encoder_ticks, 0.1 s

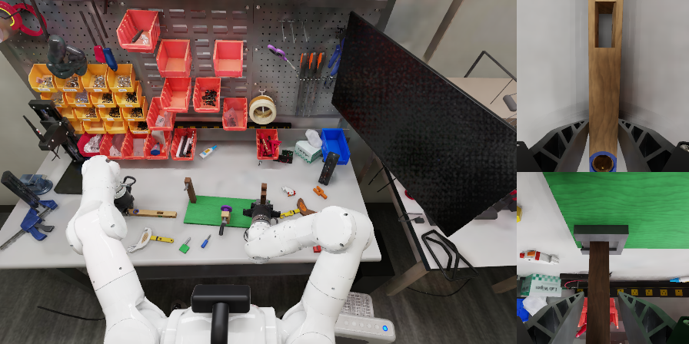R joints 46 -72 -57 -128 -29 38 52, 517 -105 95, 85 -6 -52, 6 100 -1, 31. L joints -28 -61 95 -45 109 25 66, 499 463 13, 1 0 -100, 100 -3 1, 22. Camera -81 -61 1046, 62 -2 -78, 0 -100 3
2567,1230,1400,591,1718,2475,2638,31,1727,1354,3131,1538,3285,2337,2800,22

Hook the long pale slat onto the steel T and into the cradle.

2567,1230,1400,591,1718,2475,2638,31,1688,1350,3136,1527,3281,2334,2834,0
